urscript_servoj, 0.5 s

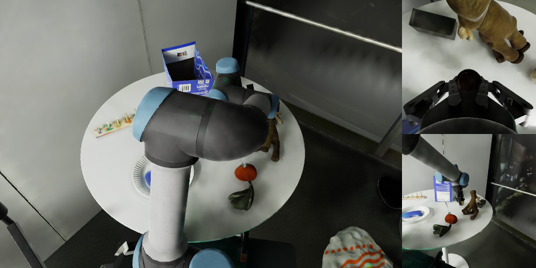R joints -190 -70 101 -126 -104 70, 602 -26 48, 3 -24 -97, -99 -17 1, 41. Camera -202 -4 870, 66 11 -75, 17 -99 0
servoj([-3.3116, -1.2187, 1.7670, -2.1905, -1.8091, 1.2242])
rq_move(133)

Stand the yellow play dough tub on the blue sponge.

servoj([-3.3108, -1.2291, 1.7606, -2.1848, -1.8113, 1.2245])
rq_move(254)
